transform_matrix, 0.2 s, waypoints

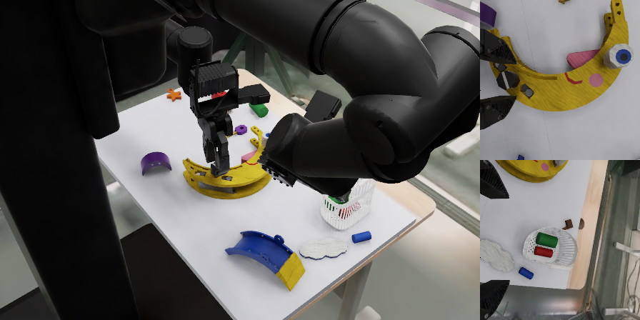R 242 -263 176, 55 15 -82, 26 -97 -1, 108. L 164 -8 86, 0 1 -100, -20 -98 -1, 49. Camera -320 -720 898, 45 58 -68, 79 -61 0
right matrix: 0.792 0.261 0.552 0.242 0.211 -0.965 0.154 -0.263 0.573 -0.006 -0.819 0.176; gripper: 0.108
left matrix: 0.981 -0.196 0.002 0.164 -0.196 -0.981 0.008 -0.008 0.000 -0.008 -1.000 0.086; gripper: 0.049

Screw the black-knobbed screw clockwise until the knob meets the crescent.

right matrix: 0.792 0.261 0.551 0.242 0.211 -0.965 0.154 -0.262 0.573 -0.006 -0.820 0.176
left matrix: 0.980 -0.198 0.001 0.163 -0.198 -0.980 0.006 -0.008 0.000 -0.006 -1.000 0.082; gripper: 0.050
